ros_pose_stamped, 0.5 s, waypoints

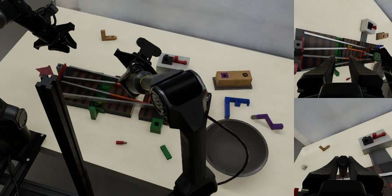R 357 22 179, 84 29 -46, 5 -88 -47, 19. L 291 247 207, 40 -43 -81, 28 -78 56, 28. Camera -360 -317 960, 57 25 -78, 40 -92 0
right_pose: {position: {x: 0.3569, y: 0.0220, z: 0.1792}, orientation: {x: -0.850, y: 0.091, z: -0.469, w: 0.224}}
right_gripper: {position: 0.0189}
left_pose: {position: {x: 0.2915, y: 0.2468, z: 0.2069}, orientation: {x: 0.931, y: 0.193, z: 0.160, w: 0.265}}
left_gripper: {position: 0.0279}

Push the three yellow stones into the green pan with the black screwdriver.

right_pose: {position: {x: 0.3541, y: 0.0386, z: 0.1749}, orientation: {x: -0.854, y: 0.090, z: -0.462, w: 0.221}}
right_gripper: {position: 0.0000}
left_pose: {position: {x: 0.2915, y: 0.2468, z: 0.2070}, orientation: {x: 0.931, y: 0.194, z: 0.159, w: 0.265}}
left_gripper: {position: 0.0283}
